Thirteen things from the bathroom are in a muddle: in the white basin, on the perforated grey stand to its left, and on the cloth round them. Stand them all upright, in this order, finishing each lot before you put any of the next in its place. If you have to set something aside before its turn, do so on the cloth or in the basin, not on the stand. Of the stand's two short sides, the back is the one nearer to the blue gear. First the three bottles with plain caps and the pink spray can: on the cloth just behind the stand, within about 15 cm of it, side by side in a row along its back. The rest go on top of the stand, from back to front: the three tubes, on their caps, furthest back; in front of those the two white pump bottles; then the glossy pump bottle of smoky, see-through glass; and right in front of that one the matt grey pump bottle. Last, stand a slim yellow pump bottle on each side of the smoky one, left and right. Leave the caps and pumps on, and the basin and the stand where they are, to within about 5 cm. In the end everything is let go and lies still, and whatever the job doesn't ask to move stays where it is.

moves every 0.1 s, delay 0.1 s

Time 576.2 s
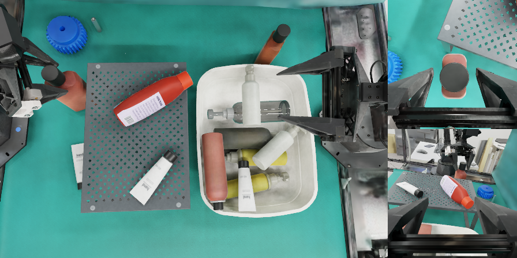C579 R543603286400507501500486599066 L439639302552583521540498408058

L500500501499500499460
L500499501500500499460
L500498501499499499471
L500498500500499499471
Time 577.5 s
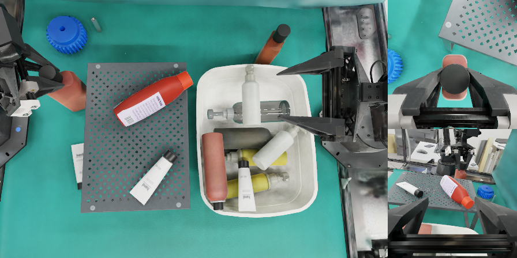C579 R543603286400507501500486599066 L437639302551584520539498408030

L499472508502500497490
L500471508502500497490
L500473509502499499490
L499474510502499500490
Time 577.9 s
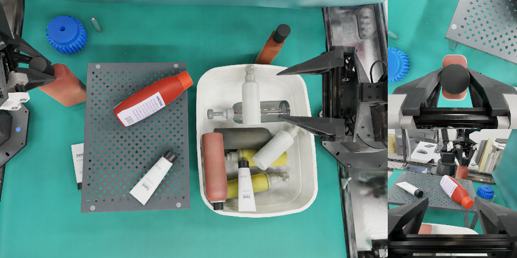C579 R543603286400507501500486599066 L435633304550584521539499408030

L498478512503498502490
L499482515503496503490
L502486519504495504490
L504488522505494504490
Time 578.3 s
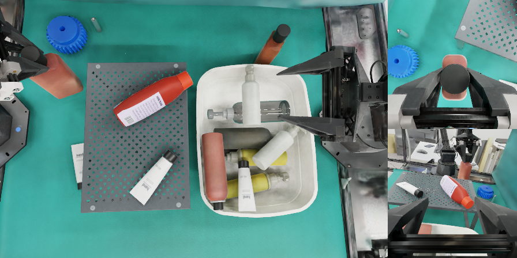C579 R543603286400507501500486599066 L434629308546586523542503409030

L512486529506492501490
L520483535507491498490
L519483528506493496490
L523484526504495495490
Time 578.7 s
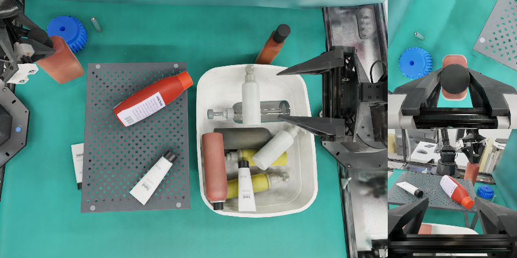C579 R543603286400507501500486599066 L436628316539586531550509414030

L529483527503495494490
L533483530502495494490
L536484529501496493490
L538486527500497493490
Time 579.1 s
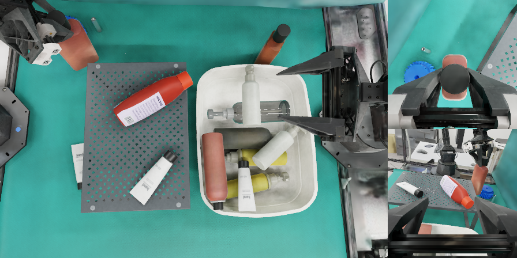C579 R543603286400507501500486599066 L445627325540585534555508417030

L539488525500498493490
L539490525500498493490
L538492525500498494490
L530490519501499494490
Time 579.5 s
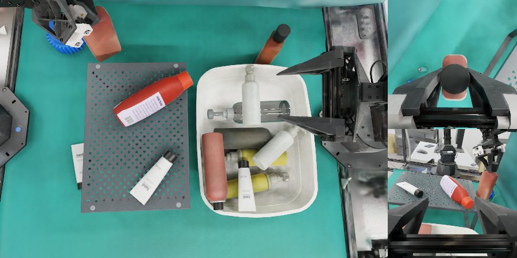C579 R543603286400507501500486599066 L458628333542584533558503419030

L525494516501499495490
L522497513500499495490
L520498512500499495490
L514493510501499495490
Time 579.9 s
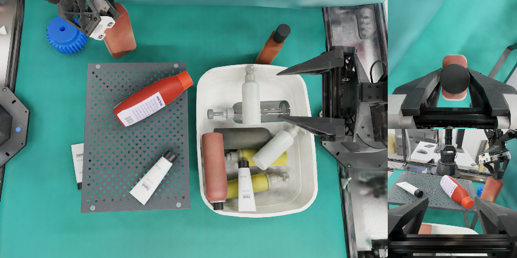C579 R543603286400507501500486599066 L465632337543585531559500420030

L509492507502500496490
L507493506503500496490
L506494505503500496490
L505495504503500496490
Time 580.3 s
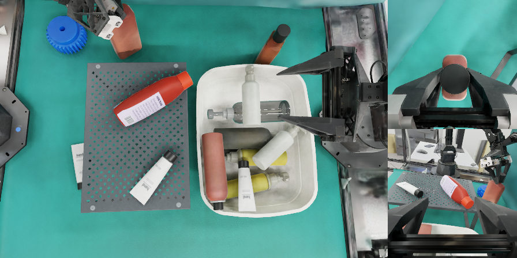C579 R543603286400507501500486599066 L467634338544584531560498420030

L503498503502500497490
L502499503
L502499502
L502498502
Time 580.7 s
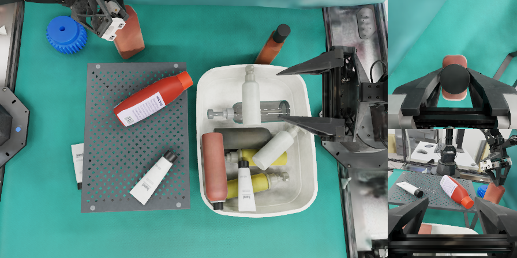C579 R543603286400507501500486599066 L468637339545584532560498420030

L502495502
L502492502
L501491502
L501490502
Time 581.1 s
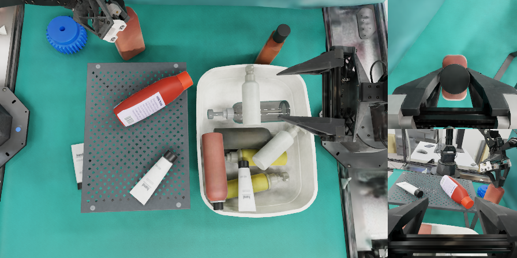C579 R543603286400507501500486599066 L468638339545584532560498420030

L501490502
L501491501
L501492501
L501493501
L501494501
L501496501
